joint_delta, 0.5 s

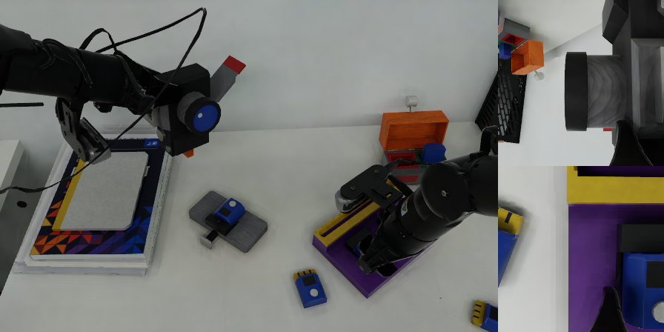R joints 25 104 -55 6 29 -18, 329 -141 35, 22 15 -96, 60 -80 1, 53. L joints 0 102 -86 -58 52 -103, 467 158 237, 51 -65 -57, 76 64 -6, 38. Camera 6 29 581, 67 3 -74, 0 -100 -4

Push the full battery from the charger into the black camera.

R501500506501502505469 L500500500500500500484
